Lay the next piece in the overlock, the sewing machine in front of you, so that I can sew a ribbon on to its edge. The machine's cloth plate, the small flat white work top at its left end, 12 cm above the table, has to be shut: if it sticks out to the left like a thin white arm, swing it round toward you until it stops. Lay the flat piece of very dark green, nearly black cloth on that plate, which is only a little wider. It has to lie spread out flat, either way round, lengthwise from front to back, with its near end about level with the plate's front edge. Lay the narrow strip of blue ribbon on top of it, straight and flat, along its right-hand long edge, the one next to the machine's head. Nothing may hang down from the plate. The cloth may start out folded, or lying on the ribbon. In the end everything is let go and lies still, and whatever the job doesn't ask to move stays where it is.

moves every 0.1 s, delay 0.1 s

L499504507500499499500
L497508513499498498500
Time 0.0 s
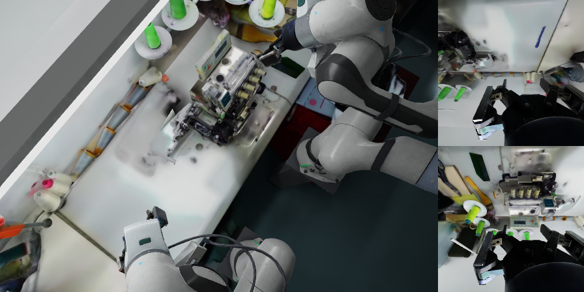C578 R537673364460586530443502418088e652635265 L451676236462587530444504418088e582635163

L493519531498496496488
L489529548497494493488
L487538563496493491480
L484542570496492489491
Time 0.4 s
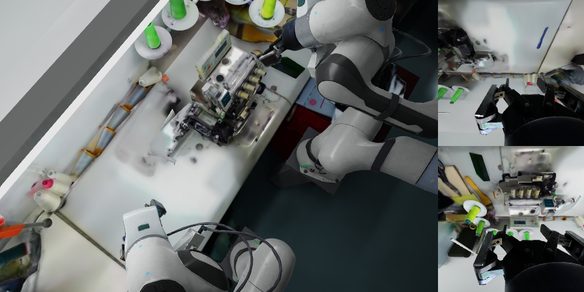C578 R537673364460586530443502418088e652635265 L450681243463589527447503415076e577630167

L482541573496491489482
L480539574496491488490
L480538575496491488482
L480537575496491488491
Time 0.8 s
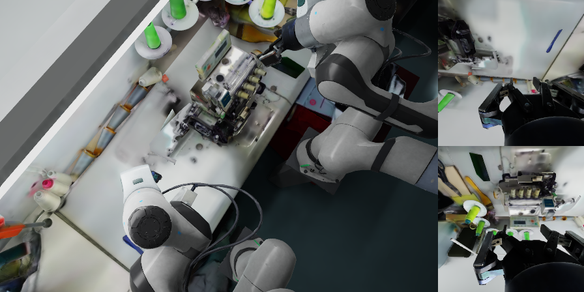C578 R537673364460586530443502418088e652635265 L447695262469593519455503411057e561616180

L479537575497491489482
L478538574497491489490
L477538571496491490481
L475538570495490490490
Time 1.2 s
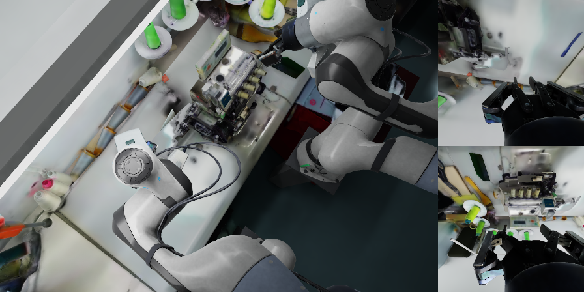C578 R537673364460586530443502418088e652635265 L444707283479597513462505407039e540608197

L475538570495490490482
L475539570495490490491
L476539569494491490483
L476539569494491490491
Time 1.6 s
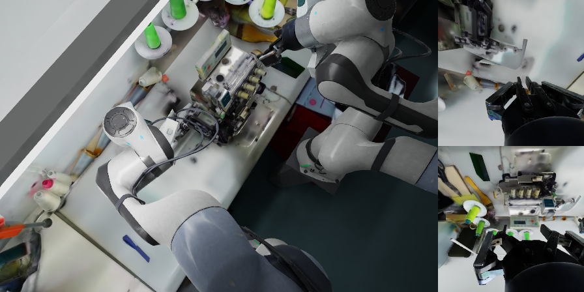C578 R537673364460586530443502418088e652635265 L439719302488599508471504404020e518610212

L479539565494491490482
L482540561494491490490
L487541544495493493490
L490542529496495496500
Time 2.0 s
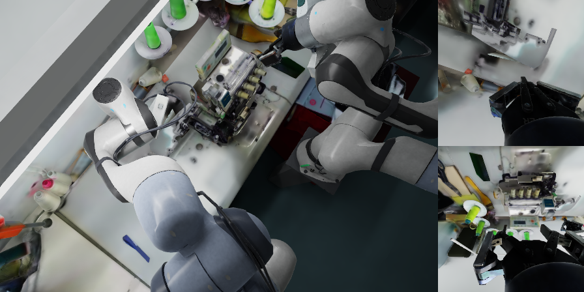C578 R537673364460586530443502418088e652635265 L435732320498600503480502402001e499620226

L496542507497497499500
L500539491498498501500
L505527481
L511518474499498503500
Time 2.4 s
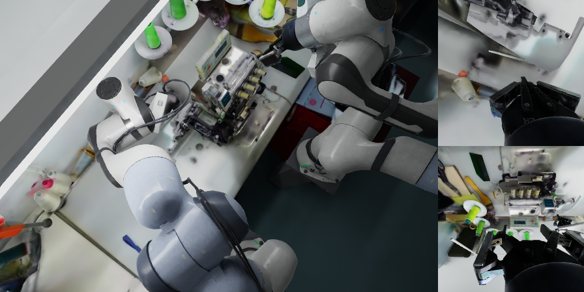C578 R537673364460586530443502418088e652635265 L434746323502600501482501402000e491627233

L517507469499499503500
L520498465499499503500
L525490460499499503500
L529486456499499503500
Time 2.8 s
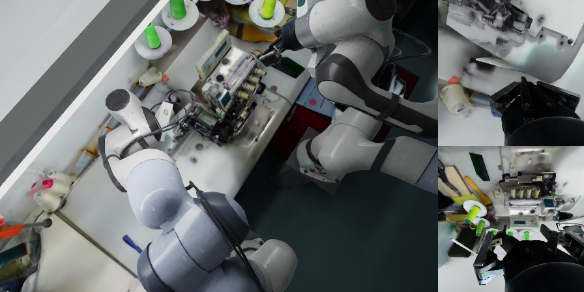C578 R537673364460586530443502418088e652635265 L438753318502600500482501402000e492626232

L535486455500498503500
L541487456
L546488459
L548489462
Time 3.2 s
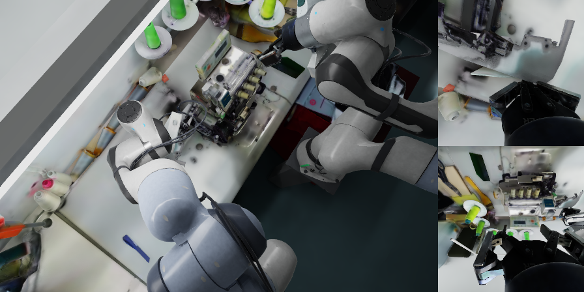C578 R537673364460586530443502418088e652635265 L446752308501600500482500402000e499620227

L549489466
L550489469
L551489474
L551489477
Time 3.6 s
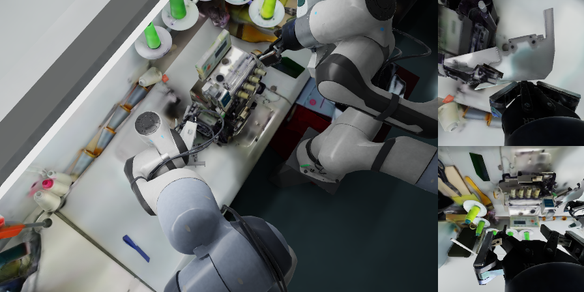C578 R537673364460586530443502418088e652635265 L459752300502600500482500402000e507615222

L552489482
L552489485
L552489489
L551490492
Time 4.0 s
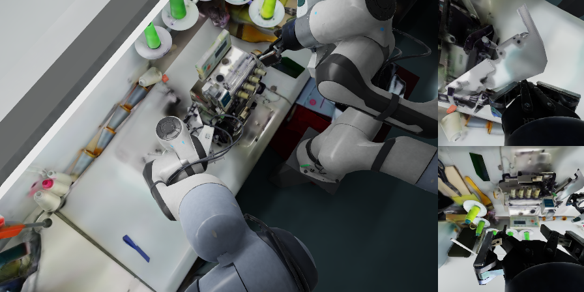C578 R537673364460586530443502418088e652635265 L474752297502600499482500402000e516612218

L550490496
L549490499
L547490503
L545491506
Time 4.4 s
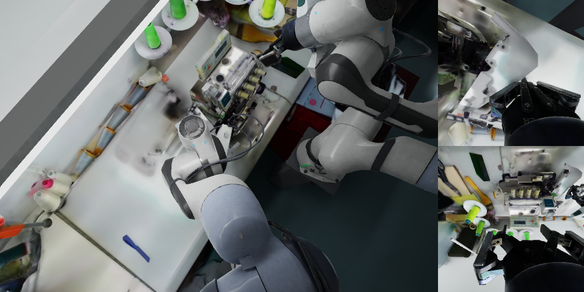C578 R537673364460586530443502418088e652635265 L489751298502600499482499402000e522610216

L539491507
L533492506
L523492503
L515492501
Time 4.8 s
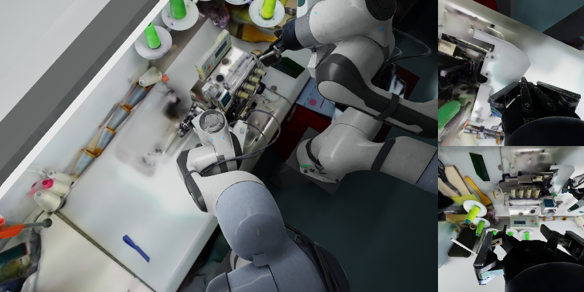C578 R537673364460586530443502418088e652635265 L501751302501600499482499402000e525610216

L508492499
L504492498
L502492497
L502492497
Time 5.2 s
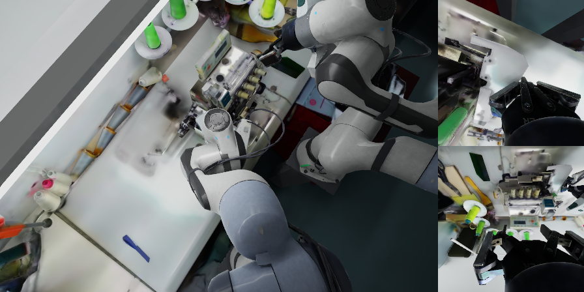C578 R537673364460586530443502418088e652635265 L503751303501600499482499402000e525610217

L502492497
L502492497
L502494496
L501496496
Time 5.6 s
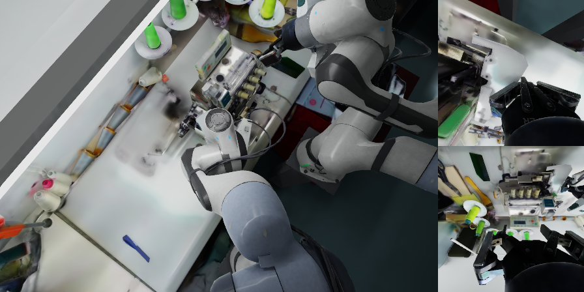C578 R537673364460586530443502418088e652635265 L503750303500600500483500401000e527610216

L501498497
hold
hold
L500502501
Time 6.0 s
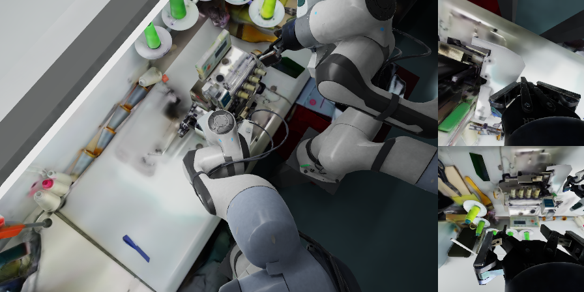C578 R537673364460586530443502418088e652635265 L504749302499600500484500401000e529609214

L500502502
L500502502
L500502502
L500502502
L500502502
L500502502
L500502502
L500502502
L500502502
L500502502
L500502502
L500502502
L500501502
hold
L499499502
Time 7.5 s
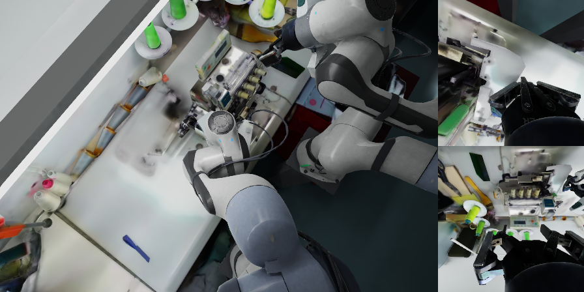C578 R537673364460586530443502418088e652635265 L504749302499600500484500401000e528609214

L501499503
L504499504
L505500503
L507500504
